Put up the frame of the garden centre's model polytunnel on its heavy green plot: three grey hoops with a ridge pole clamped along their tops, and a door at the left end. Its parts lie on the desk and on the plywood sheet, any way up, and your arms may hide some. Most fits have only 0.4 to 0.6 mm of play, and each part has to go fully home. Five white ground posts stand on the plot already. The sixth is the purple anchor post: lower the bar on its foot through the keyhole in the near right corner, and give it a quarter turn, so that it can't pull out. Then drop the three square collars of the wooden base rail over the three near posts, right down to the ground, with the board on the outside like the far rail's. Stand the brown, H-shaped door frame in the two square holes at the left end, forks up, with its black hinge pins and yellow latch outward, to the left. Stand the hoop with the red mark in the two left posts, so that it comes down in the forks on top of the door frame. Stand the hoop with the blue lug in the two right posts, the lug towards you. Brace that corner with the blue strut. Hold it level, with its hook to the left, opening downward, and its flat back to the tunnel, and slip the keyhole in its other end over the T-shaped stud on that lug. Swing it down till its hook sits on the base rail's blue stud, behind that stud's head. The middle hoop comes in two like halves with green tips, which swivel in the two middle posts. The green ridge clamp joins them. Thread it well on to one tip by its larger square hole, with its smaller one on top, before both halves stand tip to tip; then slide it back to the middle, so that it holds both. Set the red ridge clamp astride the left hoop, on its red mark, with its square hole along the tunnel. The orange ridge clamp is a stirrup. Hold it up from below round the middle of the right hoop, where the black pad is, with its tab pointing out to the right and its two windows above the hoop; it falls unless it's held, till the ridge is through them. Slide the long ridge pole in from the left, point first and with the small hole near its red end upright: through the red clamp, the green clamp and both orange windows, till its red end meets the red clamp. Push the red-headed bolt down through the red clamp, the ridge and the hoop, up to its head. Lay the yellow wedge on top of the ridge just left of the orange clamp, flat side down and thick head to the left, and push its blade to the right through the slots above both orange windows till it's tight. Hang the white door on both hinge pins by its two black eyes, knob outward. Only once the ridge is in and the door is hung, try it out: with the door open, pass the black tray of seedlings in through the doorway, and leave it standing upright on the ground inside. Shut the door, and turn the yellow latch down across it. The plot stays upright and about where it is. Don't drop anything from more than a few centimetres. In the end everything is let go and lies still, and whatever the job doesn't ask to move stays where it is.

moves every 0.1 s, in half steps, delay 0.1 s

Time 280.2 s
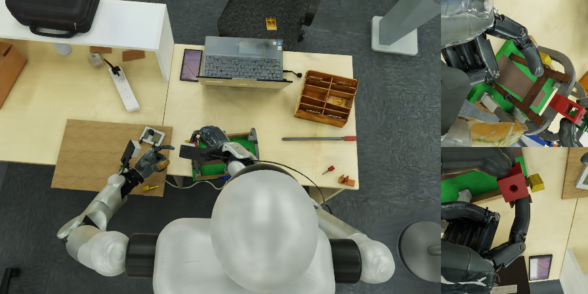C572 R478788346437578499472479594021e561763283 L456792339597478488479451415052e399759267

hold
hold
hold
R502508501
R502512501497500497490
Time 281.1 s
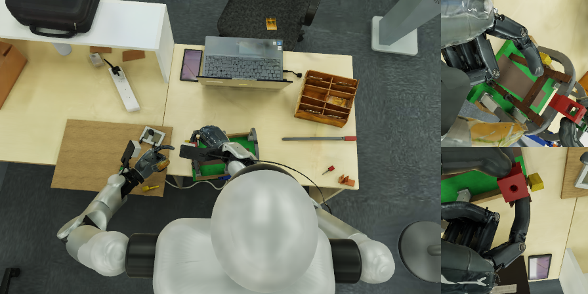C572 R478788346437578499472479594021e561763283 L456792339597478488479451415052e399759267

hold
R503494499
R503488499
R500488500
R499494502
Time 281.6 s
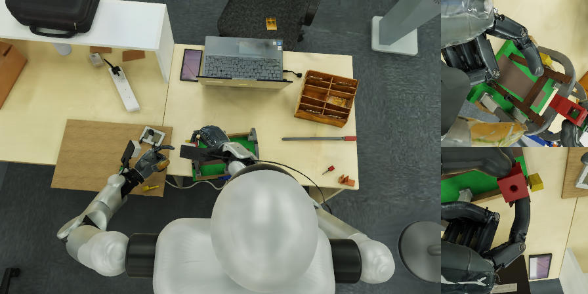C572 R478787346437578499472479594021e561764282 L456792339597478488479451415052e399759267

hold
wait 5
R500496500499504504490
R502494501496510509490
R501496498497508507490
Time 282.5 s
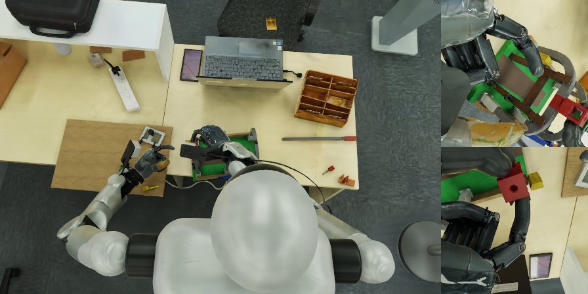C572 R479786346436577499474479594021e561764282 L456792339597478488479451415052e399759267

hold
hold
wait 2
R497498501497502501490
R496498500496506500490
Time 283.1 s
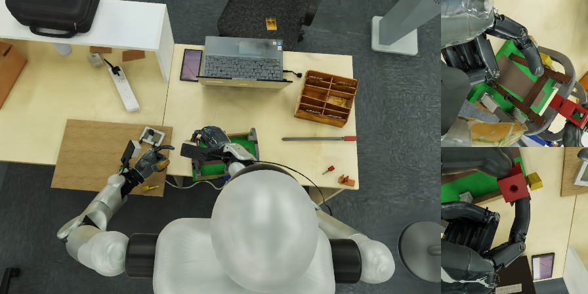C572 R479786346434575500477480595021e561764281 L456792339597478488479451415052e399759267

R496498500
hold
hold
hold
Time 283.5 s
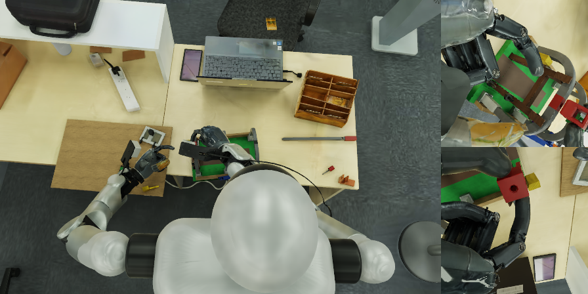C572 R478785346434575500479481596021e560764281 L456792339597478488479451415052e399759267

hold
R502504501
R503506499
R503506499
R503504499
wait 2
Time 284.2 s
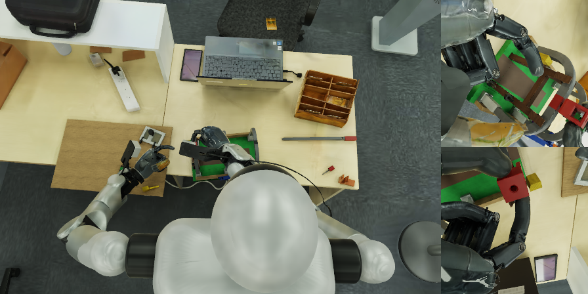C572 R478786346434575500479481596021e560764280 L456792339597478488479451415052e399759267

hold
R500504500
R500506500
R500508500
R500506500
R500506500e510498513
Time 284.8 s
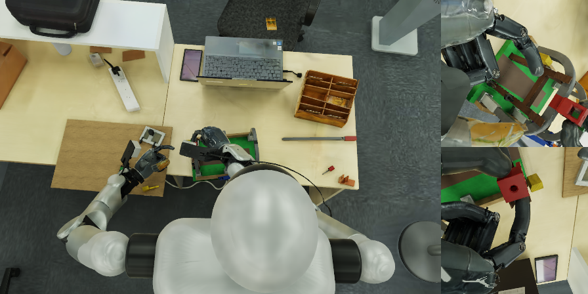C572 R478787346434575500479481596021e560764281 L456792339597478488479451415052e399759267

R498506499e511496515
R502510501
R500512500
R500514500
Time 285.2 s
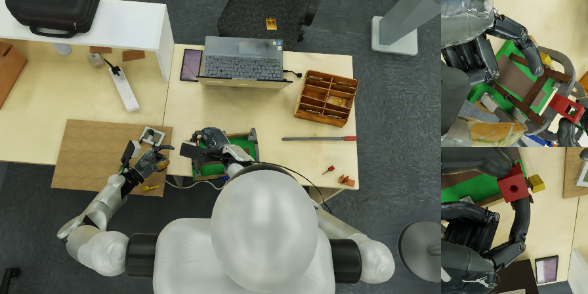C572 R478788346434575501479481596021e561764282 L456792339597478488479451415052e399759267

R498512499
R500500500
R500500500
hold
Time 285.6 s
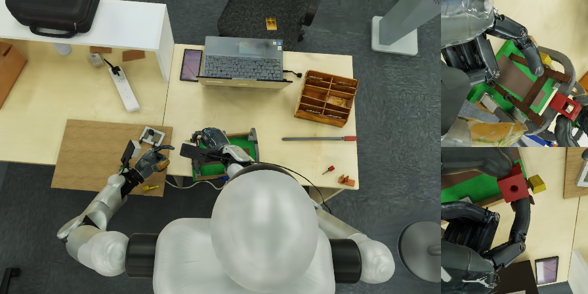C572 R478789346434575501479481596021e561764282 L456792339597478488479451415052e399759267

hold
hold
R498504499
R498508499
R499506497
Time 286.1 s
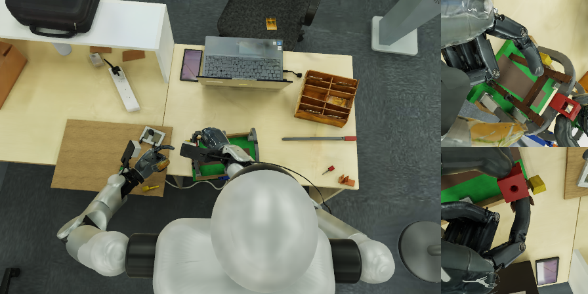C572 R478789346434575501479481596021e561764282 L456792339597478488479451415052e399759267

R500500500
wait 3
R499500497
R500500496
hold
hold
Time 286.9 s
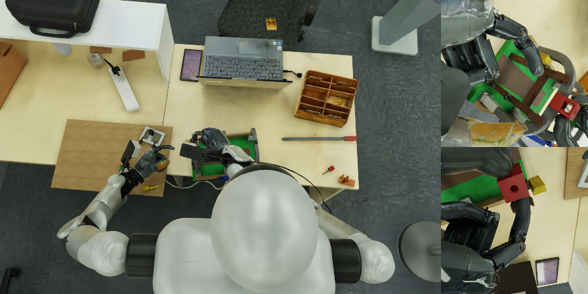C572 R478790346434575501479481596021e561764282 L456792339597478488479451415052e399759267

hold
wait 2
R501500498
hold
hold
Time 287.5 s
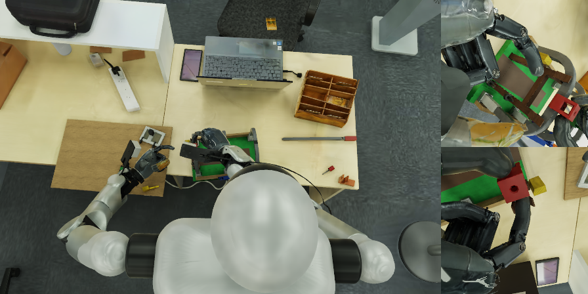C572 R478790346434575501479481596021e561764282 L456792339597478488479451415052e399759267

hold
hold
R500500500500500500507
hold
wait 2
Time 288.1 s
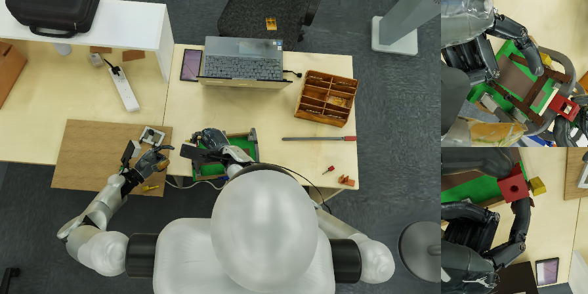C572 R478790346434575500479481596021e561764282 L456792339597478488479451415052e399759267

hold
R500500500500500500514
hold
R500500500500500500493
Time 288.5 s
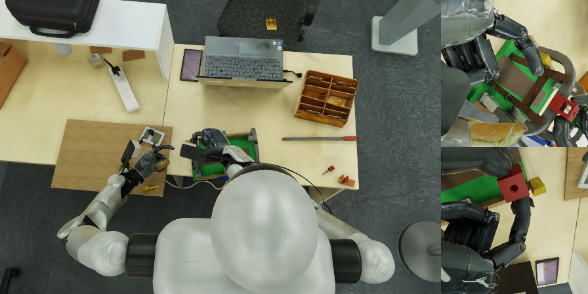C572 R478790346434575500479481596023e561764282 L456792339597478488479451415052e399759267

R500498500500500500490
hold
hold
hold
